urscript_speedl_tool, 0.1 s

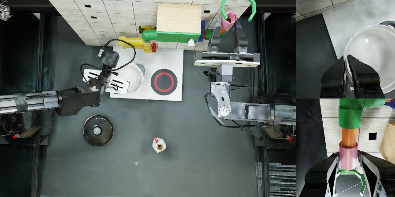R 190 586 242, 5 -2 100, -100 4 5, 29. L -133 883 170, 16 87 47, 95 -1 -31, 3. Camera 949, -1 100 9, 100 1 0

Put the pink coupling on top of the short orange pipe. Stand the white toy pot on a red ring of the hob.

speedl(in_tool([0.012, -0.002, -0.002, 0.00, 0.00, 0.00]), a=5) # right
rq_move(255) # right
speedl(in_tool([-0.002, -0.003, 0.001, 0.00, 0.00, 0.00]), a=5) # left
rq_move(255) # left
